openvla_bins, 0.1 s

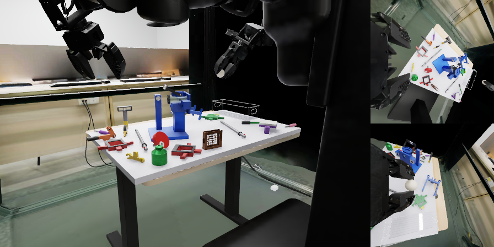R 169 -239 1170, -59 75 28, 67 27 69, 38. L -225 -122 695, 23 71 67, 92 6 -38, 82. Camera 313, 0 -96 -26

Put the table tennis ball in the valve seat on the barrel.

122 127 122 134 116 126 0 128 128 128 128 128 128 255
